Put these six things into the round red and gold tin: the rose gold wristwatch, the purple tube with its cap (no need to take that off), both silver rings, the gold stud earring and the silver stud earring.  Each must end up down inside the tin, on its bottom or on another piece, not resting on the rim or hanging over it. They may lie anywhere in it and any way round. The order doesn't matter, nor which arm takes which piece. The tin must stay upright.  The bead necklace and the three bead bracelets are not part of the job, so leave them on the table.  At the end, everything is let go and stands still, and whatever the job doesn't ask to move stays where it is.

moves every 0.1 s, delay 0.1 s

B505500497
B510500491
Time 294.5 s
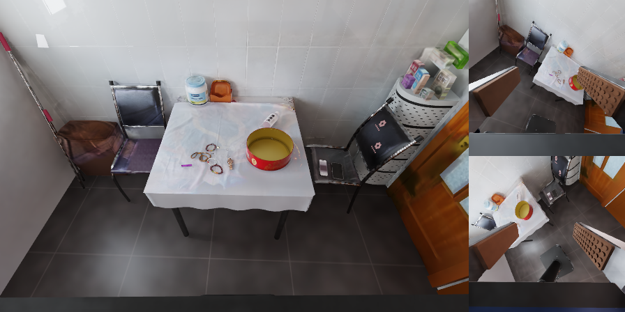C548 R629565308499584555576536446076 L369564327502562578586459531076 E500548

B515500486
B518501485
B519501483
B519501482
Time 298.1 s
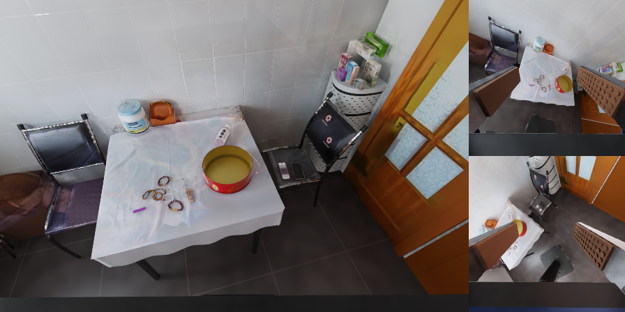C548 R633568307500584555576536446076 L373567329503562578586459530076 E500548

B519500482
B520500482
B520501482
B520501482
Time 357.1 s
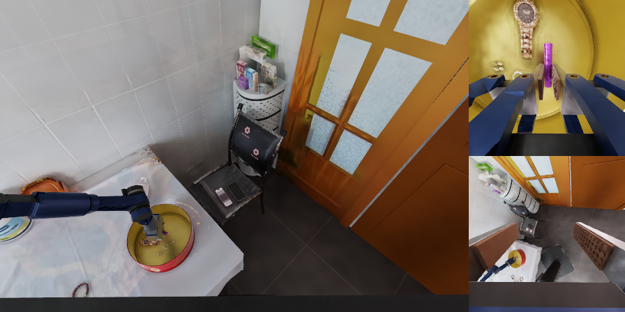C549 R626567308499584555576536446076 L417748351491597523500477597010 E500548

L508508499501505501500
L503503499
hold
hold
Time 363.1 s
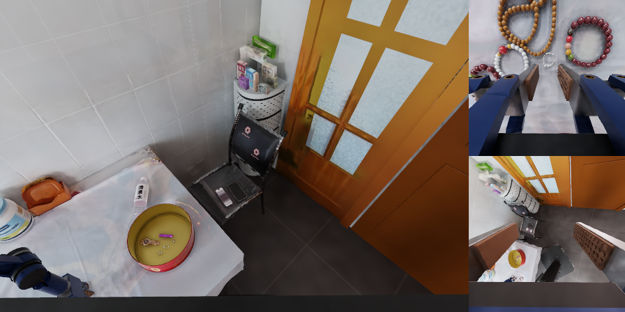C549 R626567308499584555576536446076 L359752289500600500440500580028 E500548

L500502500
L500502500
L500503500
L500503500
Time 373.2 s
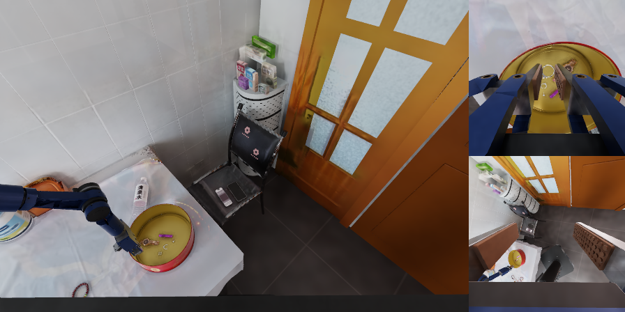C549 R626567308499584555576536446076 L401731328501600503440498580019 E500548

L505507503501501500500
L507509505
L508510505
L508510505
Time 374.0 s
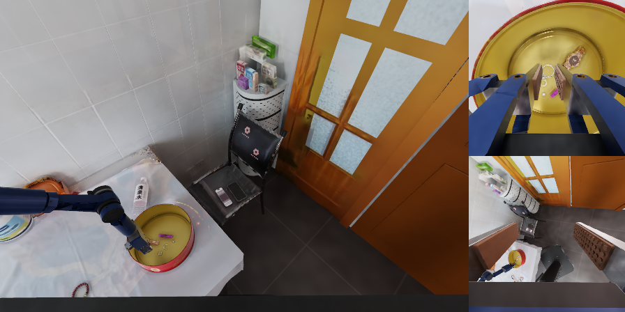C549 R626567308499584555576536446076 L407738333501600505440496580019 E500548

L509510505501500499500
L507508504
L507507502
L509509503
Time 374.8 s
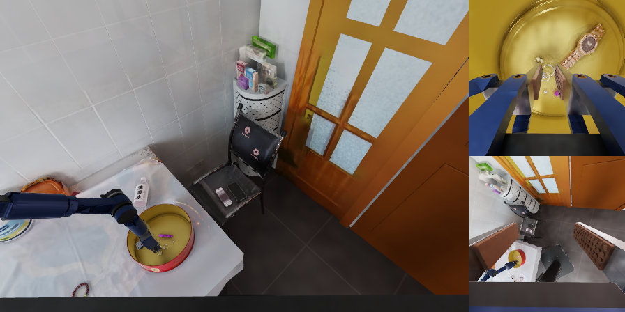C549 R626567308499584555576536446076 L415746336502600506440496580019 E500548

L511509503
L510508503
L511508502501500499500
L508506501
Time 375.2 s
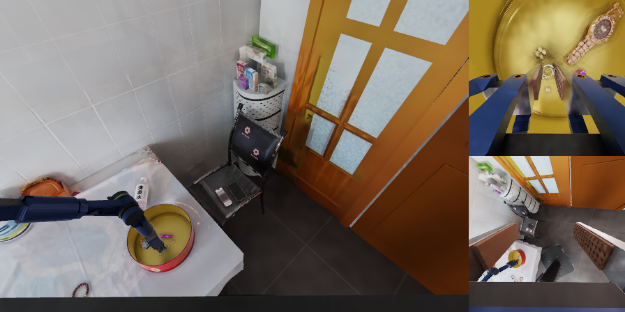C549 R626567308499584555576536446076 L419749338502600507440495580019 E500548

L504504500
L502502501500500500514
L501500500500500500510
L500500499500500500507
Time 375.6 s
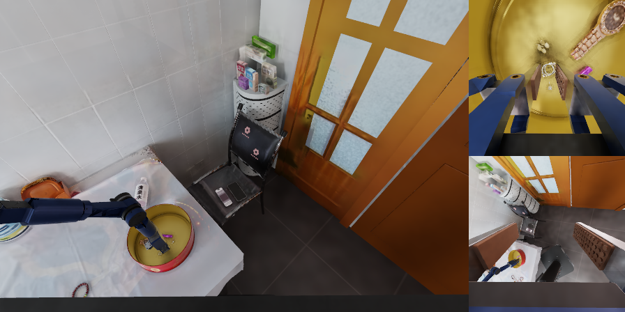C549 R626567308499584555576536446076 L420750338502600508440495580028 E500548

hold
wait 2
L500491500
L500482500
L499472502
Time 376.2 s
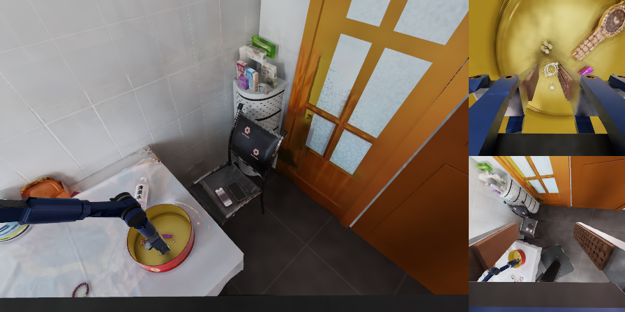C549 R626567308499584555576536446076 L421747337503600507439496579028 E500548

L499467501
L498461500501501500540
L498457499501501500540
L496457496500500500536
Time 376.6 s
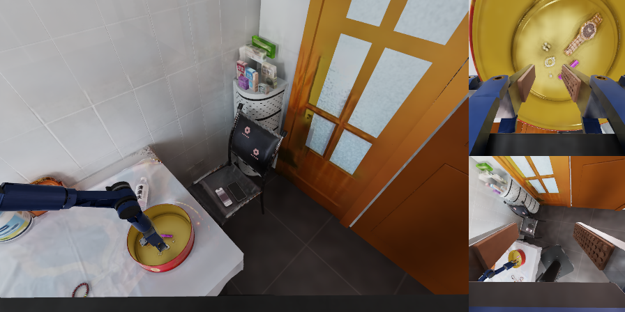C549 R626567308499584555576536446076 L420731336503600507440496580058 E500548

L496459493500500500517
L495466489501500500506
L494474486
L496486491
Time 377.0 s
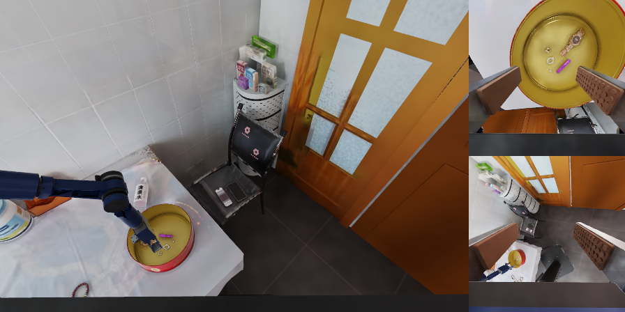C549 R626567308499584555576536446076 L419717330503600508439496579074 E500548

L498496499
hold
hold
hold
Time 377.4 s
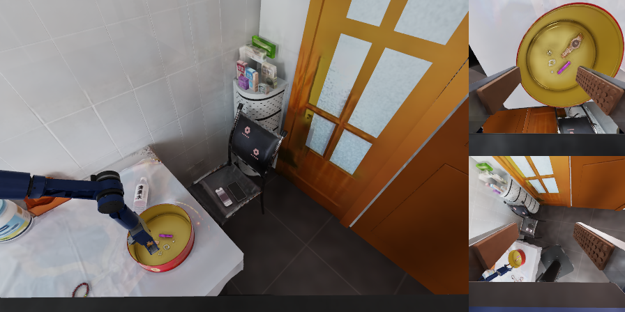C549 R626567308499584555576536446076 L418716330503600508439495579074 E500548

hold
hold
hold
hold
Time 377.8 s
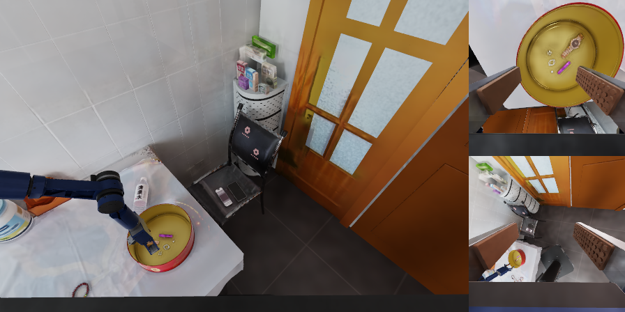C549 R626567308499584555576536446076 L418715330503600508439495579074 E500548

hold
hold
hold
hold
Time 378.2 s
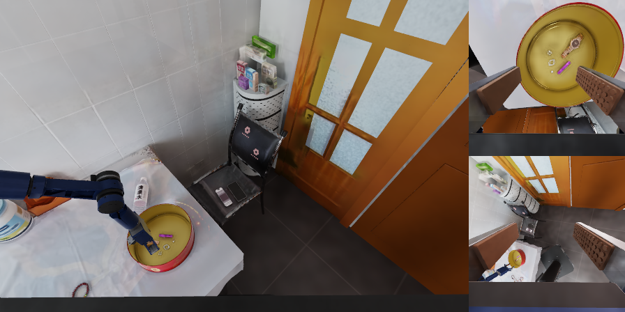C549 R626567308499584555576536446076 L418715330503600508439495579074 E500548

hold
hold
hold
hold
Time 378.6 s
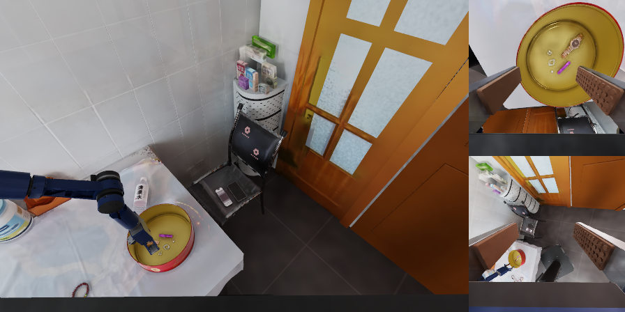C549 R626567308499584555576536446076 L418715330503600508439495579074 E500548

done
